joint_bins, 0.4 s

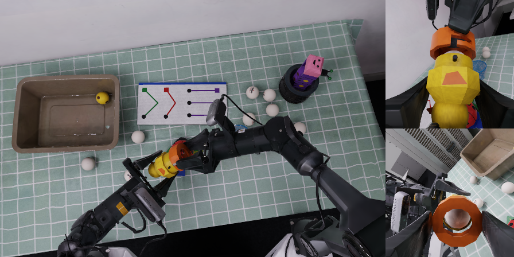R joints 24 87 -53 80 59 -67, 239 9 243, -1 92 -40, 69 -28 -67, 61. L joints -25 75 -12 38 -55 0, 226 60 201, 55 -82 -17, -81 -47 -35, 58. Camera 123 6 1002, 22 -3 -97, -14 -99 0

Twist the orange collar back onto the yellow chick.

127 128 127 127 129 128 127 128 128 128 128 128 128 121
